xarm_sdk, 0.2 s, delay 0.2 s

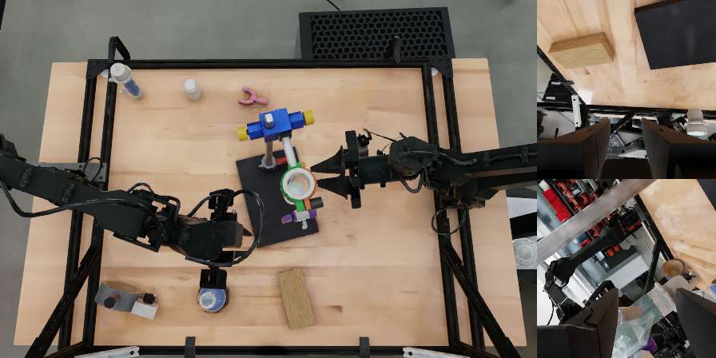R 12 -101 186, -6 98 -20, -52 -20 -83, 37. L -127 46 201, -10 -69 -71, 100 -6 -8, 28. Camera -160 -3 949, 21 1 -98, 0 -100 -1
right.set_servo_cartesian([11.6, -101.2, 186.0, -103.4, 31.3, -3.6])
right.set_gripper_position(391)
left.set_servo_cartesian([-127.1, 45.5, 201.3, -173.8, 44.1, 90.7])
left.set_gripper_position(296)

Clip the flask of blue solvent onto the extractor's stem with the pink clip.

right.set_servo_cartesian([32.3, -92.7, 174.3, -105.3, 19.5, -4.5])
right.set_gripper_position(395)
left.set_servo_cartesian([-139.3, 58.2, 183.1, -169.3, 47.6, 82.9])
left.set_gripper_position(308)
